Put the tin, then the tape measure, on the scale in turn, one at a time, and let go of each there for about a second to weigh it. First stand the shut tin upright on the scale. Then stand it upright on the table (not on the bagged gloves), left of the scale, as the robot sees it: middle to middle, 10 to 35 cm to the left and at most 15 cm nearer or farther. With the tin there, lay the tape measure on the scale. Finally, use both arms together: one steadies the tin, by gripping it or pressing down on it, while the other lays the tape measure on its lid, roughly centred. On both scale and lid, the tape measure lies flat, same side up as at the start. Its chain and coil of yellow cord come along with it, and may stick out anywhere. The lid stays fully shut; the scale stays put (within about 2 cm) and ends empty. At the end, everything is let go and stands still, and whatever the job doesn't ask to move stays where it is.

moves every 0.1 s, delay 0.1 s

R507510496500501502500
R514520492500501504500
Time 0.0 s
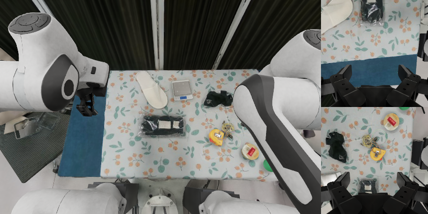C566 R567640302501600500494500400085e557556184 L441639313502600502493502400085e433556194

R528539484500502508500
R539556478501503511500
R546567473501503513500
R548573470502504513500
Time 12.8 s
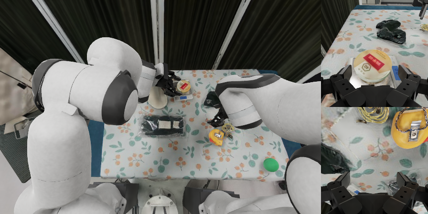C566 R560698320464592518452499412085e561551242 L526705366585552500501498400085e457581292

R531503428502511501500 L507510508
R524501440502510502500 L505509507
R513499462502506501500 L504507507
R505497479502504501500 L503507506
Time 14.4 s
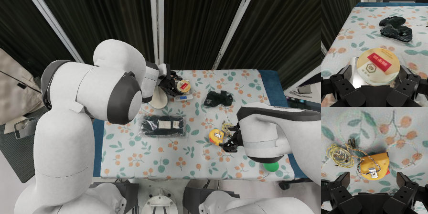C566 R571699296466591525440500420085e569548224 L529708369584553501502500400085e459584294

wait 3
L504499496
L509499493
L508499493
L507500493
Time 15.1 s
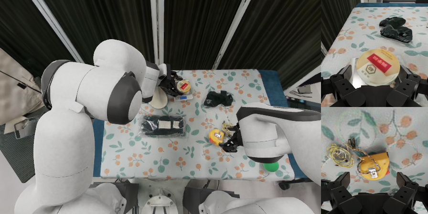C566 R571699296466591525440500420085e569548224 L530708368585553501502500400085e459584294

L504500494
L501500495
L500500496
L500500496
L501500496
L501500496
L500499496
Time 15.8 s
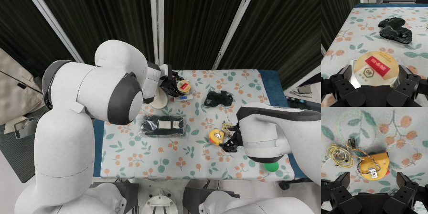C566 R571699296466591525440500420085e569548224 L531708368585553501502500400085e459584294

L500499498
L499498499
L499497500
L499498500
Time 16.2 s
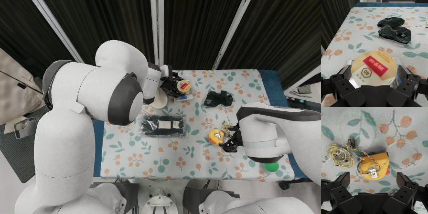C566 R571699296466591525440500420085e569548224 L531708367584553501502500400085e460584293

hold
hold
hold
hold
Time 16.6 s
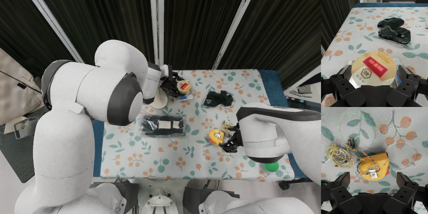C566 R571699295466591525440499420085e568548224 L531708367584554501502500400085e459584293

L500500501500500499460
L500500501500500499460
L500500501500500499460
L500500500500500500460
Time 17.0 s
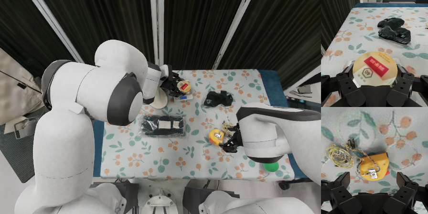C566 R571699295466591525440499420085e568548224 L531708367585553502502500400071e459584293

L500501500500500500460
L500500500500500500460
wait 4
L499490500
L499480500
L480466494500499500490
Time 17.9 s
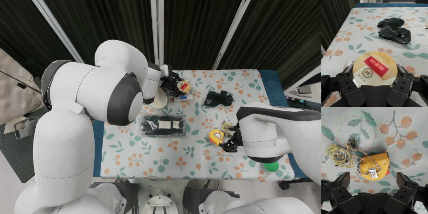C566 R571699296466591525440500420085e568548224 L531707367585553502502500400071e458582292

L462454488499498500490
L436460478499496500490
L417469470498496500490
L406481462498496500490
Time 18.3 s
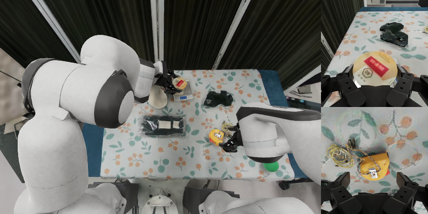C566 R571699296466591525440500420085e568548224 L518698366584553507507501400071e453575288

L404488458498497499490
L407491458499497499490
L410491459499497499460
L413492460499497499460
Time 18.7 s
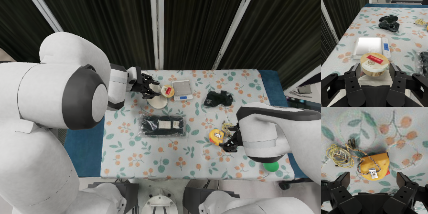C566 R571699296466591525440500420085e568548224 L492697358584554512513501401049e443567282

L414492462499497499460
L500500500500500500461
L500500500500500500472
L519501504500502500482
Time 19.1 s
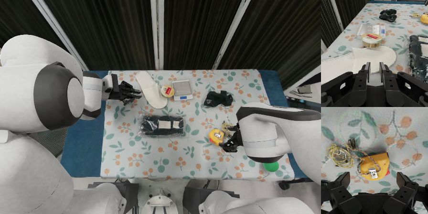C566 R571699296466591525440500420085e568548224 L471697352583553517519501402013e435564278

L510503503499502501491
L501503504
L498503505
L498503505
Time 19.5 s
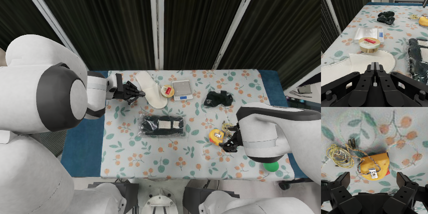C566 R571699296466591525440500420085e568548224 L475697351584553515517502401001e437564278

L509504510498505504540
L520505515497510508540
L535507521497518512540
L547509526496523515540
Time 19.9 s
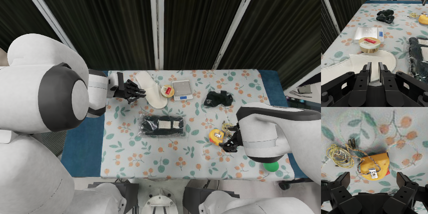C566 R571699296466591525440500420085e568548224 L477696353582556512513502401019e438564279

L553512530497526517540
L553515532497527518540
L546516530498524517540
L540517529499521516533
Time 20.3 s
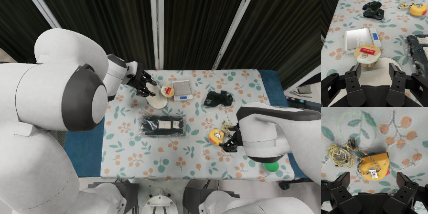C566 R571699296466591525440500420085e568548224 L492696359574567491487502401056e445568282

L524516522499514511524
L511514515499508507514
L501511509499503505500
L496509505498501504500
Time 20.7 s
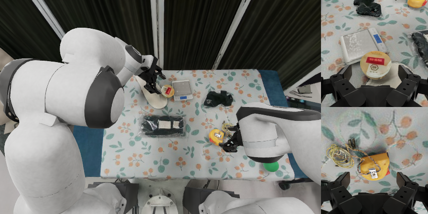C566 R571699296466591525440500420085e568548224 L501699364565574482473501404085e451573286

L495506503498501503500
L496504504498501503500
L497504504
L499503503
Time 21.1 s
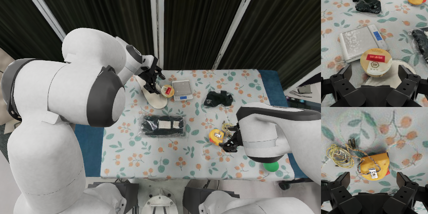C566 R571699296466591525440500420085e568548224 L500700365564575481472500404085e452574287

hold
hold
L500499498
L500498498
